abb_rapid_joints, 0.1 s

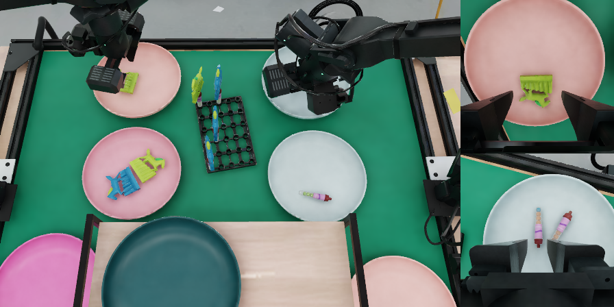R joints -33 102 63 -31 16 -142, 253 -169 53, 41 13 -90, 27 -96 -1, 24. L joints 47 114 86 -62 0 -122, 270 207 57, 0 1 -100, -98 20 0, 67. Camera -220 -14 749, 39 -1 -92, -1 -100 0
T_ROB_R: MoveAbsJ [-33.5,102.3,63.3,-31.2,15.7,-142.0], vmax, fine, tool0;
T_ROB_R: g_MoveTo 24.2;
T_ROB_L: MoveAbsJ [47.1,113.7,85.8,-61.9,-0.3,-121.7], vmax, fine, tool0;
T_ROB_L: g_MoveTo 66.9;

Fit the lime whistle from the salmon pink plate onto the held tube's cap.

T_ROB_R: MoveAbsJ [-33.4,102.6,63.2,-30.9,16.0,-142.5], vmax, fine, tool0;
T_ROB_R: g_MoveTo 24.3;
T_ROB_L: MoveAbsJ [47.1,114.2,86.1,-62.0,-0.5,-122.6], vmax, fine, tool0;
T_ROB_L: g_MoveTo 68.1;
